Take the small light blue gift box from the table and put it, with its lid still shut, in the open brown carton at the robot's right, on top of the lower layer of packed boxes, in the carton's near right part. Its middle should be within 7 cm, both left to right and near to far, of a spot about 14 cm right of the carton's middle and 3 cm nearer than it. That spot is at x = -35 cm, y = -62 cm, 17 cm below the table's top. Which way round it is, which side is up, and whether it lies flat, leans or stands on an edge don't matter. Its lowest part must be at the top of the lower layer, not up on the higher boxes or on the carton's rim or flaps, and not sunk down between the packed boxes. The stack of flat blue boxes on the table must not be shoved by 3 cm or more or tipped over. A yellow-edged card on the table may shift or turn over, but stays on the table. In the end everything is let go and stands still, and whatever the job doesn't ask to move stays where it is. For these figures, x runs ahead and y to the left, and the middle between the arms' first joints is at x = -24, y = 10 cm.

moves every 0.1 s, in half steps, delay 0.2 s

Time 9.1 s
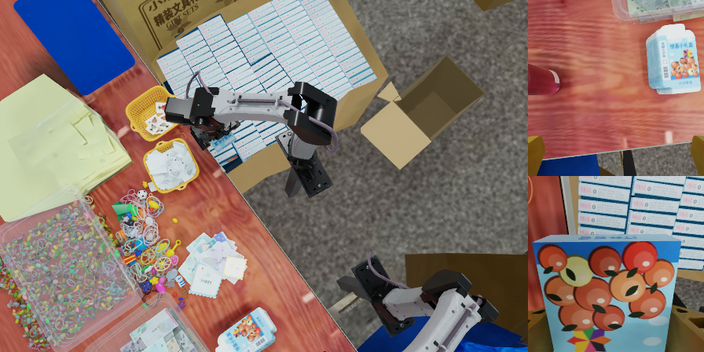C579 R469791338501600506582496558065 L530739182459588477451500587094

R504492648502496510500
R512492649502498510500
R526494648502498510500
R532496649504498511500
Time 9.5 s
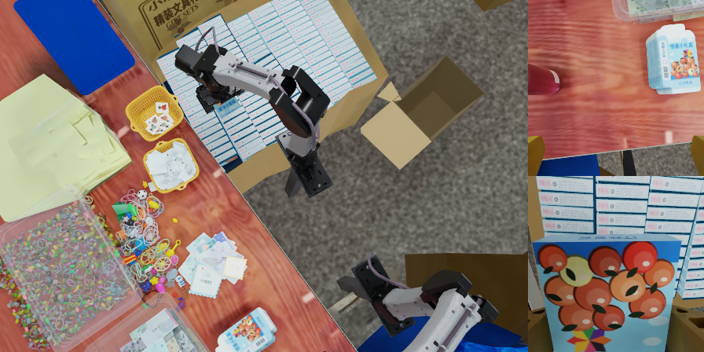C579 R472794363501600504585497552065 L530739182459588477451500587094

R543498645504498509500
R548498643504498509500
R554498642506498510500
R557500639506498510500
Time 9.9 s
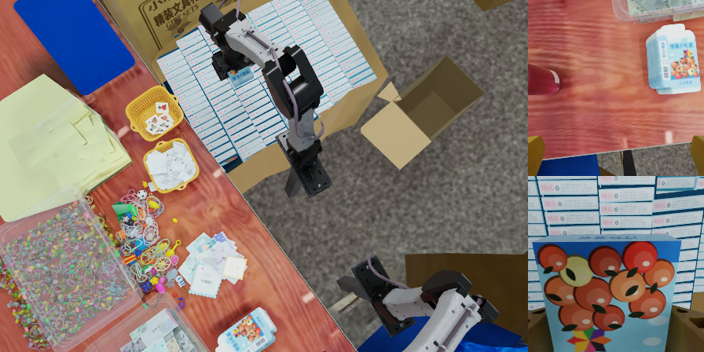C579 R482798387501600502588498547065 L530739182459588477451500587094

R552498627506496510500
R546496617507496508500
R531492594507494508500
R523488579505494507500
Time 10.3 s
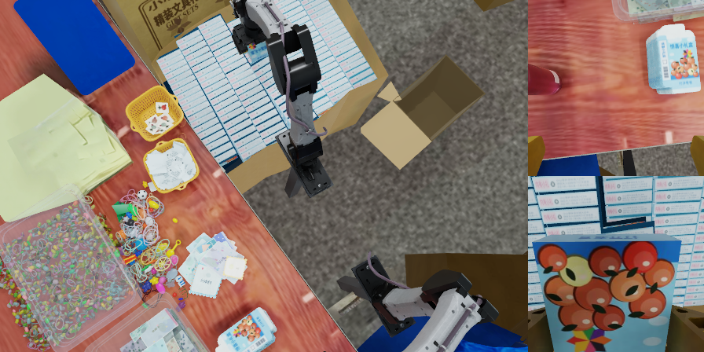C579 R495802408500600502590499544065 L530739182459588477451500587094

R511486557505494507500
R503484547505494507500
R495482531505496507500
R488482523505498507500
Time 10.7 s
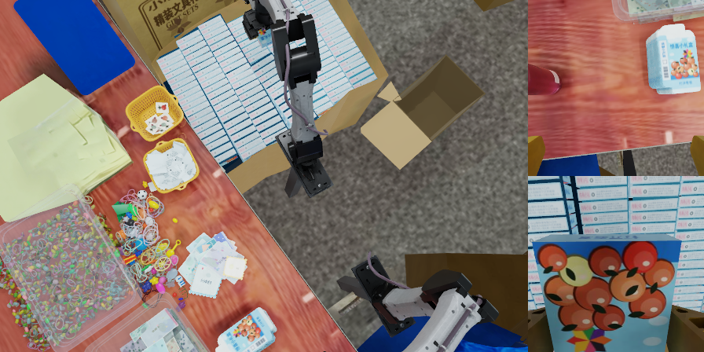C579 R501803419499600503589499545065 L530739182459588477451500587094

R486480518505500507500
R487480516505500507500
R487480516505500507500
R487480516504500506500
